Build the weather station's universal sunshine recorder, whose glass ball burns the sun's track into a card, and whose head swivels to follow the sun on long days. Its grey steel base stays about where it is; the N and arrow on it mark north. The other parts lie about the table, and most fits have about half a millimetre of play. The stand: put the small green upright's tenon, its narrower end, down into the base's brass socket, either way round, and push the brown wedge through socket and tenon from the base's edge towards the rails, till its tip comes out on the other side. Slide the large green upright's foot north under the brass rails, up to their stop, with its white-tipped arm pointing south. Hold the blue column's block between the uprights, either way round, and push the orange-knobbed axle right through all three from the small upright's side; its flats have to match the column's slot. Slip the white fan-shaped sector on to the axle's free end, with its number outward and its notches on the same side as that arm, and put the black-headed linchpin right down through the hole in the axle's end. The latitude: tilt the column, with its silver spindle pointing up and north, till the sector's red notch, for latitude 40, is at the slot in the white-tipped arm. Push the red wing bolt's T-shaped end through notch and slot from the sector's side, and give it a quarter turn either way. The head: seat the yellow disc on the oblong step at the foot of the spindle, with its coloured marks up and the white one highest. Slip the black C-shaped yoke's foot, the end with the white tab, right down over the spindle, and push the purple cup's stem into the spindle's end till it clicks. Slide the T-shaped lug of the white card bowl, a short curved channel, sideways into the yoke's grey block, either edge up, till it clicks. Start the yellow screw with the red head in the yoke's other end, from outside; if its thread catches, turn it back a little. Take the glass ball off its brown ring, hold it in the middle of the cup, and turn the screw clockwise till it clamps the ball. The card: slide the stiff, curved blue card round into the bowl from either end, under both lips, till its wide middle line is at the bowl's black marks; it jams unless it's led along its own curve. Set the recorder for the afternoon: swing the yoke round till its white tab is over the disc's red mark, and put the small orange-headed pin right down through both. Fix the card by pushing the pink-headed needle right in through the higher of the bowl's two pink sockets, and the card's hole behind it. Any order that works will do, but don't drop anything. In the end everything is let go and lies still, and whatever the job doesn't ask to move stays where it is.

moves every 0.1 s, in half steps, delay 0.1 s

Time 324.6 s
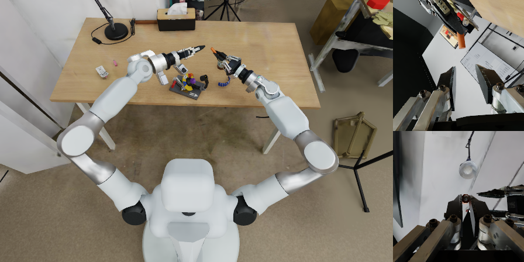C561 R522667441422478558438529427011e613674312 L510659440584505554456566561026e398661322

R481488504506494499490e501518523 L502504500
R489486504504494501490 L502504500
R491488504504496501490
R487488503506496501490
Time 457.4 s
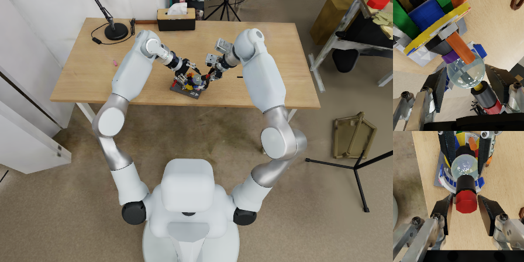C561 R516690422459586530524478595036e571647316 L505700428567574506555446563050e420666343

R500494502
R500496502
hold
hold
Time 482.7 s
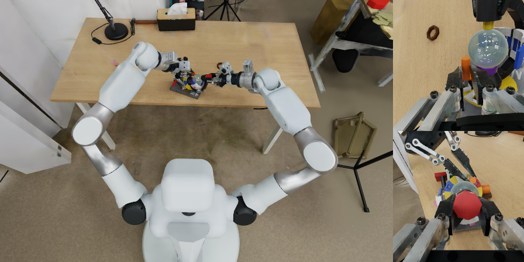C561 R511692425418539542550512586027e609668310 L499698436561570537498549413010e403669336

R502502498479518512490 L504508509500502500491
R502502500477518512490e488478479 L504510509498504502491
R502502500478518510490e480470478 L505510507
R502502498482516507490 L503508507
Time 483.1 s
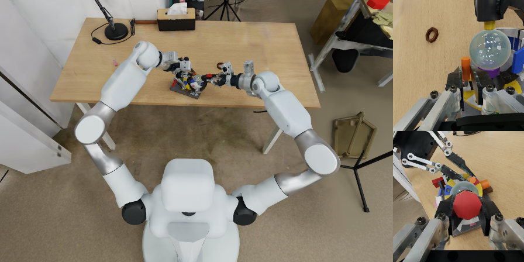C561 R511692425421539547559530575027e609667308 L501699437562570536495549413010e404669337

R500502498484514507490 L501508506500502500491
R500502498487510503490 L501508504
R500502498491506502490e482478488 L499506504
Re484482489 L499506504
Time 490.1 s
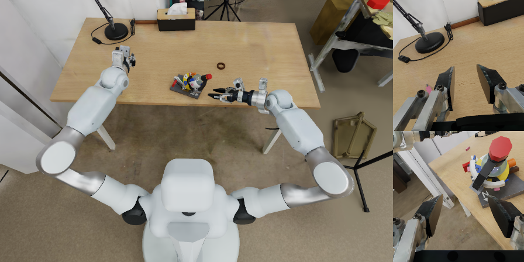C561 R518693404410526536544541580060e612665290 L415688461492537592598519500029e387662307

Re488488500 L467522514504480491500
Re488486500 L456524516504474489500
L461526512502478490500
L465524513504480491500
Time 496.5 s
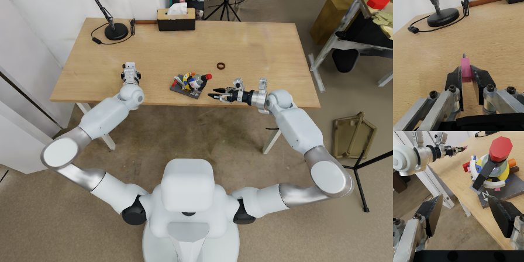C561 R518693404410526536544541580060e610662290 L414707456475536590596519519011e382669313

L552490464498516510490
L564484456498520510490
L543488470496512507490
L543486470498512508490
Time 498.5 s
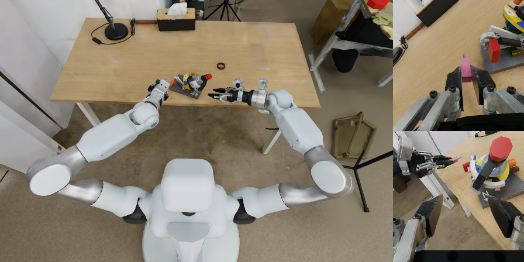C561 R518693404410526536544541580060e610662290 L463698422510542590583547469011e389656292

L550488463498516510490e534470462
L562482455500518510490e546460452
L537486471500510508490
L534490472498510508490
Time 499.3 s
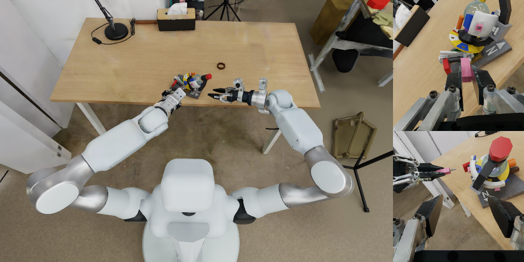C561 R518693404410526536544541580060e610662290 L482695408522547585569554452011e400647281

L532492492501508506490e546478477
L534492493501508504490e555474468
L521490496501504504490
L510490500
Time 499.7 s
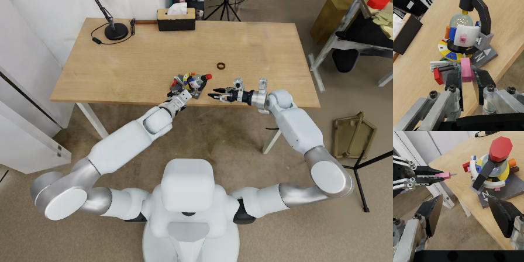C561 R518693404410526536544541580060e610662290 L489695406526549583563557447011e408643277

L509494506e534488484
L508498510e542484484
L506496511
L508496512
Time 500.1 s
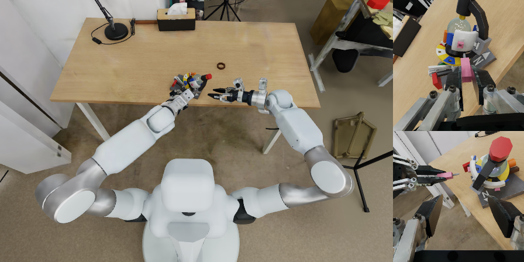C561 R518693404410526536544541580060e610662290 L491695406526549583563557447011e413641275

L510498512
L508500512
L505498507e517494495
L504496503e516496493
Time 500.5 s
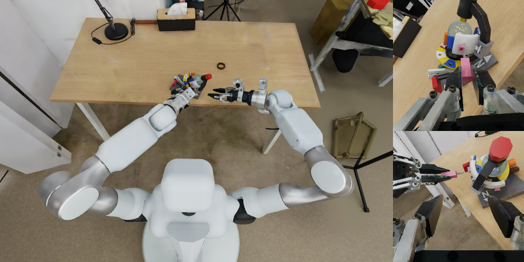C561 R518693404410526536544541580060e610662290 L492695408526549583563557447011e416640276

L500494502
L500494502
L500496500
L500494500
L500496500
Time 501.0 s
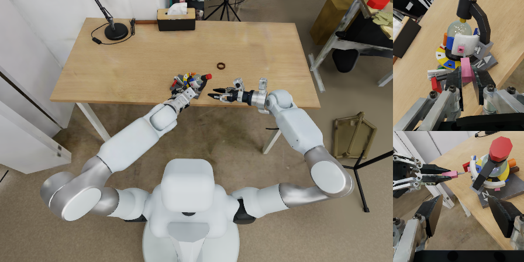C561 R518693404410526536544541580060e610662290 L492695409526549583563557447011e417640276

hold
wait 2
L499498506
L498498510
L502500513
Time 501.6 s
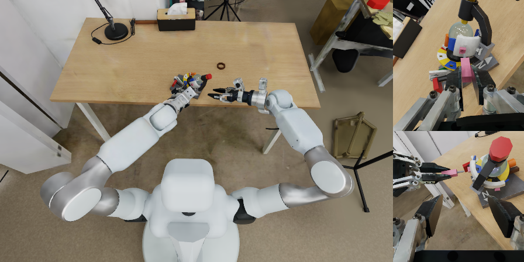C561 R518693404410526536544541580060e610662290 L492694409526548584563557447011e418640276

L506504511
L506504509
L505504507
L505502507
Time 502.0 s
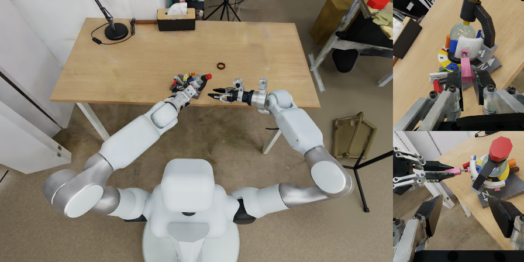C561 R518693404410526536544541580060e610662290 L493695411526548584563557447011e419640278

L505502507
L505500505
hold
hold
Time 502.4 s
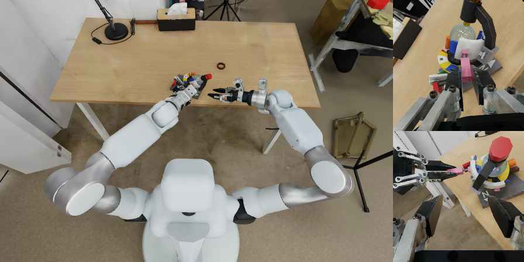C561 R518693404410526536544541580060e610662290 L494695412526549584563557447011e419639279

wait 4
L503502505498500500490
L506502509
L505502507
L505502507498502502490
L506502509
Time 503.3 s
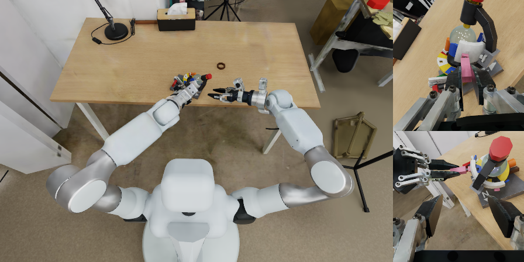C561 R518693404410526536544541580060e610662290 L495695414526549583563557447011e420639280

L504502509
L502502502
hold
hold
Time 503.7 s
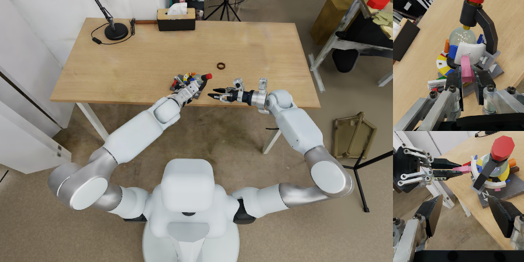C561 R518693404410526536544541580060e610662290 L495695415526550583562556446011e421639282

hold
L500500500500500500519
L500500500500500500519
L500500500500500500516
L500500500500500500505
L495490485
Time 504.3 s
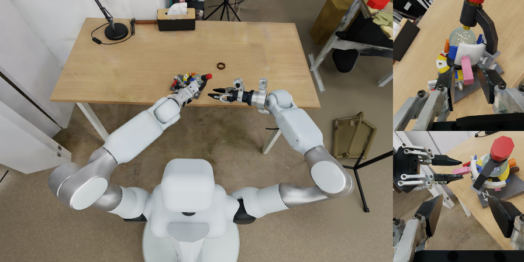C561 R518693404410526536544541580060e610662290 L495695415526550583562557446028e421639281

L490480469
L488468459
L488466457
L490464459
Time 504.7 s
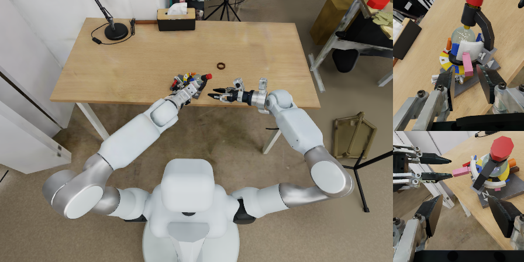C561 R518693404410526536544541580060e610662290 L493691409526550583562557446029e418640276

L491462463
L496478479e509502465
L499488494e515498478
hold
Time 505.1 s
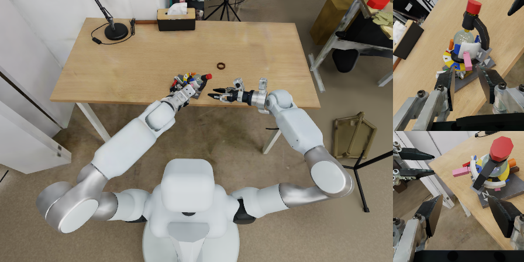C561 R518693404410526536544541580060e610662290 L492686404527550582562557446029e417641269

hold
hold
hold
hold
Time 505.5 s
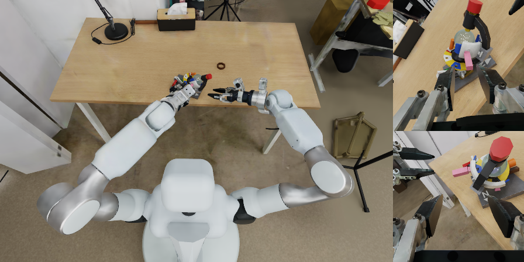C561 R518693404410526536544541580060e610662290 L492686404526550583562557446029e418641269

hold
hold
hold
hold
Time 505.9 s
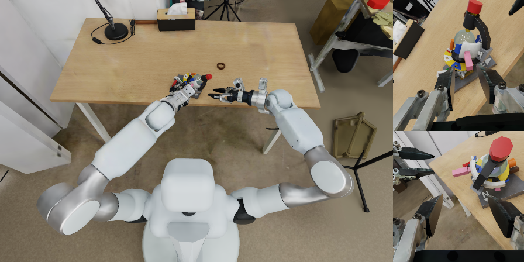C561 R518693404410526536544541580060e610662290 L492686404526550583562557446029e418641268

hold
hold
hold
hold
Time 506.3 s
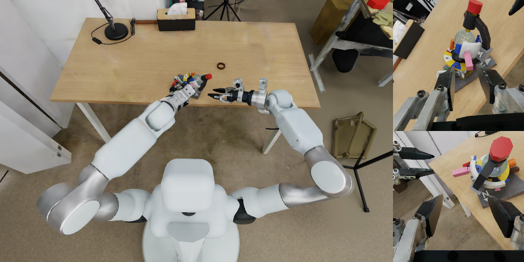C561 R518693404410526536544541580060e610662290 L492686404526550583562557446029e418641268

done
